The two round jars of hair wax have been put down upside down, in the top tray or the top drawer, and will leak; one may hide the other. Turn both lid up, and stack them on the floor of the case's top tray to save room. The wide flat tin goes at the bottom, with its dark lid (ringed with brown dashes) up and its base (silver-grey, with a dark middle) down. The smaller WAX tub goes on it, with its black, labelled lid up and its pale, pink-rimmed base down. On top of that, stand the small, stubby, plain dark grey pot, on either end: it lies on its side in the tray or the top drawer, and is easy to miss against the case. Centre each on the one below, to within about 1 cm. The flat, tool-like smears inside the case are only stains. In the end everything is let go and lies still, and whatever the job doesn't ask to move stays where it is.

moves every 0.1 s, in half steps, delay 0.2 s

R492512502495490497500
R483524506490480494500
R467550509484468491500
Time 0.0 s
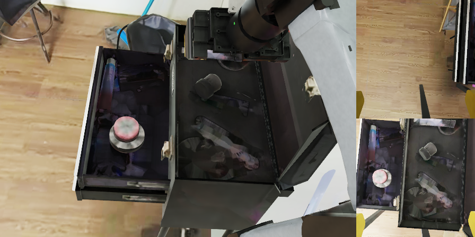C555 R534599358496587549600499510093 L422602346495588547600501508093

R456570514481460488500
R461558508484466491500
R457556511488468492500
R454558514490468492500
R450568513488466490500
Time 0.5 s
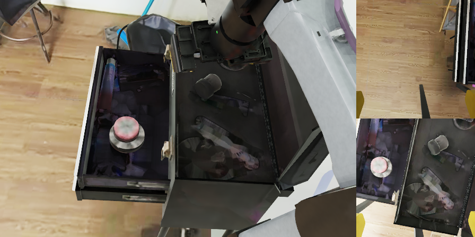C555 R529608359494592540597495525093 L422602346495588547600501508093

R447578518486466491488
R447578518486468493488
R446578516488468492494
R444578516489468494500
R446580516489468494500
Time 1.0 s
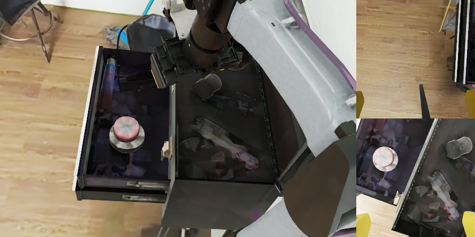C555 R520622362493595530590493543082 L422602346495588547600501508093

R446580516489468494500
R461558508491476496500
R460560507490476494500
R460564507489474494500
R455580508486472493500
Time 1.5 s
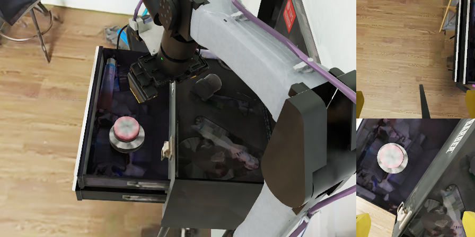C555 R511635366493597523581492558082 L422602346495588547600501508093

R453588508484468491500
R452586506484466491500
R452582506484466491500
R453578508484464491500
R454572512484462493500
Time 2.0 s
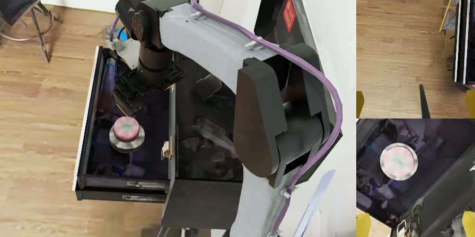C555 R502653368496599512569494572082 L422602346495588547600501508093

R459560509487466495500
R470552504487470497500
R477544499489476496500
R483540498491480498500
R487528495493484497500
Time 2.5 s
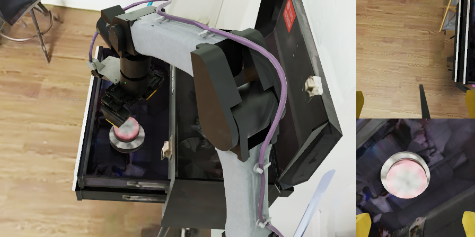C555 R496665371499600505556497583082 L422602346495588547600501508093

R489526494494488499500
R492524492494492499500
R494526491494494499500
R497528488494496499500
R499532484491496498500
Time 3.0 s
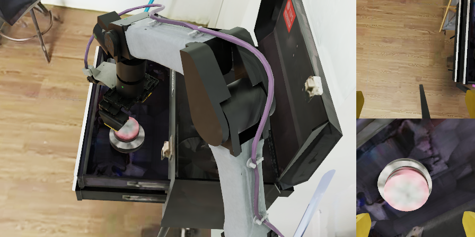C555 R494670372499600504551497586082 L422602346495588547600501508093

R502536481491496496500
R504538479489496496500
R505534476489496496500
R503526477489496496500
R504522479489496496500
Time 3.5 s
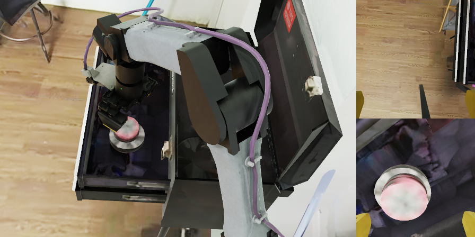C555 R494672373498600506551496586082 L422602346495588547600501508093

R504520479489496496500
R506520478489496494500
R506518478489496496500
R506516480491496496500
R504508483493498495500
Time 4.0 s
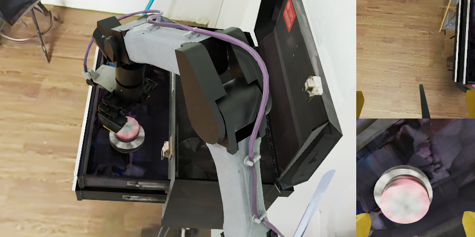C555 R494674373498600505551497586082 L422602346495588547600501508093

R505504485495498497500
R506504489495500497500
R507502492
R505500495
R503500497
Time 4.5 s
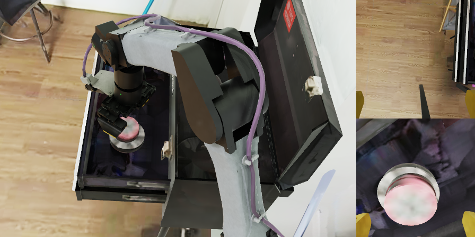C555 R494675371499600502549499587082 L422602346495588547600501508093

hold
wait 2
R501506496
R502514491
R499516494
R493512504
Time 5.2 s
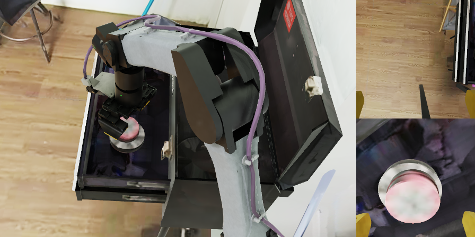C555 R495676369500600500549500587082 L422602346495588547600501508093

R486512513507500505500
R487516515507500505500
R488528513507500505500
R488536513507500505500
R486536513507500505500
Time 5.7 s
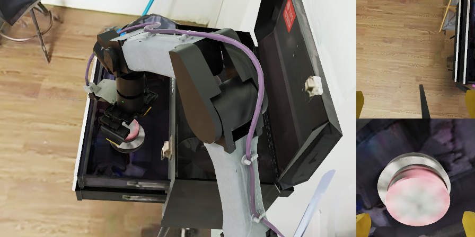C555 R496679368502600498549501587082 L422602346495588547600501508093

R485530517507500505500
R483520518509500504500
R485512517510500506500
R485506516509500504500
R487504515507500505500
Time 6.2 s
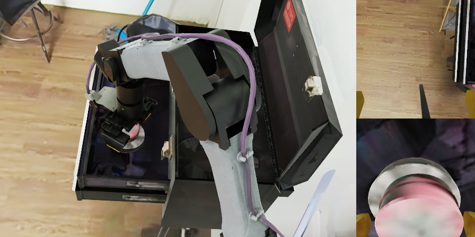C555 R496685367502600498549501587082 L422602346495588547600501508093

R487502515507500505463
R487502515507500505463
R487500515507500505481
R489500515507500505488
R490500512507500503488
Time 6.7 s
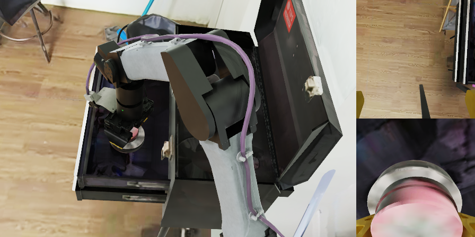C555 R496686367502600498549501587058 L422602346495588547600501508093

R490500512507500503488
R490494512505500503490
R492488512505500503490
R492466512505500503490
R492444512505500503490
R494426522505492503490
R498410529505484503490
R512414546502470500490
R527424560499460496490
R535442548497468495490
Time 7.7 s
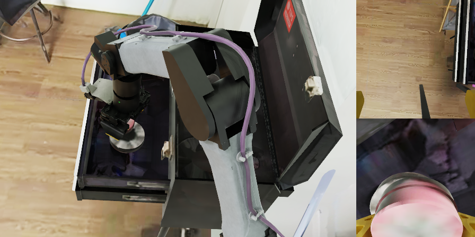C555 R492681372498600502545499589058 L422602346495588547600501508093

R547472549492468492490
R553494546487464488490
R545496546487464488490
R544496554490460492490
R544496552492458492490
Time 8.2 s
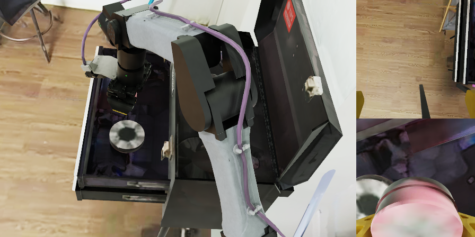C555 R493675386497600506527496596058 L422602346495588547600501508093

R539496537492464492490
R537504521490468492490
R534510507490470492490
R529516502490478492490
R528520496490488494490
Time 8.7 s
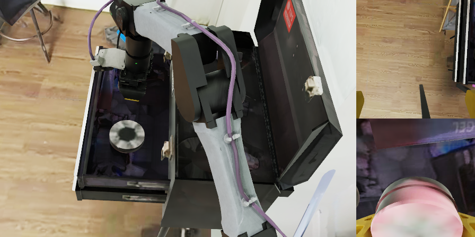C555 R496679397497600505504495600058 L422602346495588547600501508093

R526516496493494495490
R524510499495498497490
R522504499
R524510497495500497490
R525514493493500495490
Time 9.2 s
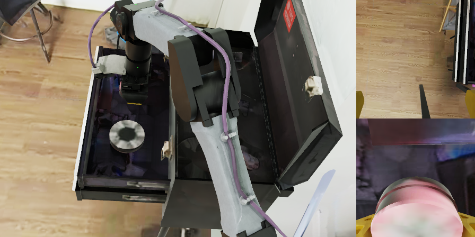C555 R497683398498600504498496600058 L422602346495588547600501508093

R527518492493500495490
R527520492493502495490
R527516492493502495490
R525510494493502495490
R525504494495502495490
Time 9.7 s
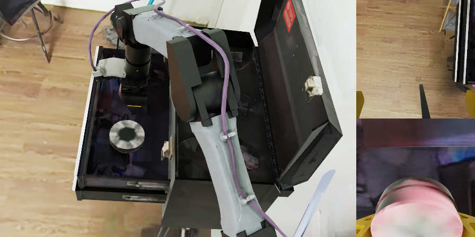C555 R497686398498600504498496600058 L422602346495588547600501508093

R525500494495502495490
R525498494495502495490
R525496493493502495490
R527496492493502495490
R525496493493502495490
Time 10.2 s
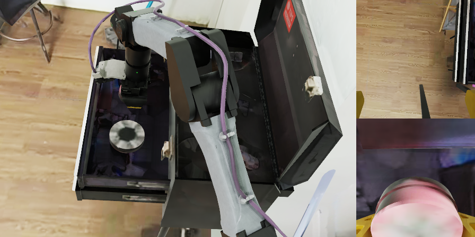C555 R497687398498600504498496600058 L422602346495588547600501508093

R520496489495500495490
R512496489495498497490
R504496491
R501494494
R499494496
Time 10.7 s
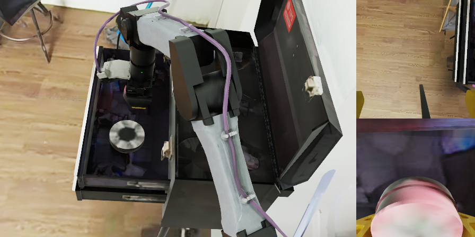C555 R500687397499600501499499600058 L422602346495588547600501508093

R498494500
R498494500
R496494501
R496494501
R497494503
R497492503
R497492503
R497492503
R497504503
R499514504
R497516505
R496516509
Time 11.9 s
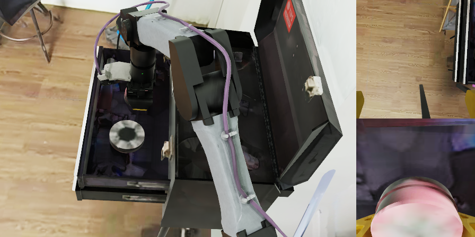C555 R500688396500600500498500600058 L422602346495588547600501508093

R494514511
R494514511
R494512511504500501533 L511506502498510502500
R494512510504500501533 L521512504497520505500
R496512509502502502521 L535520509495536507500
